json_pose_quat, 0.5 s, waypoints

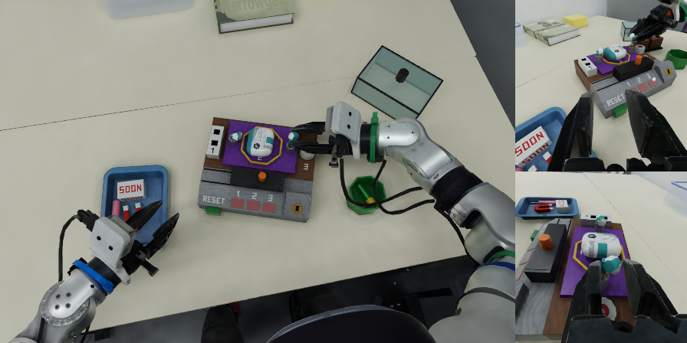R 364 -89 92, 39 86 -34, 92 -38 10, 17. L 275 142 125, 62 -75 -25, -77 -64 0, 26. Camera 104 41 686, 34 -8 -94, -23 -97 0
{"right": {"position": [0.364, -0.089, 0.092], "rotation": [0.286, -0.664, -0.479, -0.498], "gripper": 0.017}, "left": {"position": [0.275, 0.142, 0.125], "rotation": [0.259, 0.716, -0.338, 0.554], "gripper": 0.026}}

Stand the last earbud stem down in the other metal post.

{"right": {"position": [0.363, -0.089, 0.083], "rotation": [0.287, -0.664, -0.480, -0.496], "gripper": 0.000}}
